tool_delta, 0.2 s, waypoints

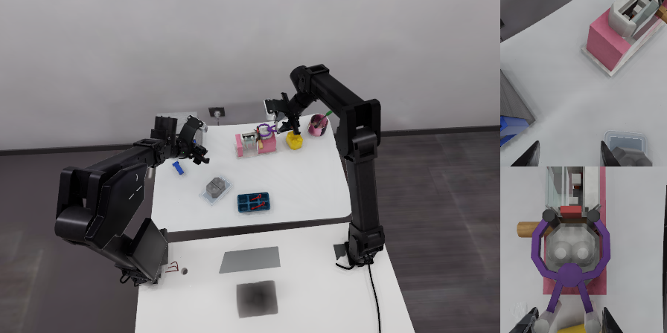R 88 803 577, -48 87 -9, -18 0 98, 42. L -177 775 469, 41 78 48, 81 -6 -59, 38. Camera 931, -1 89 46, 100 2 0

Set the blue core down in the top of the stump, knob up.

R500500497500500500512 L460486515534496471501
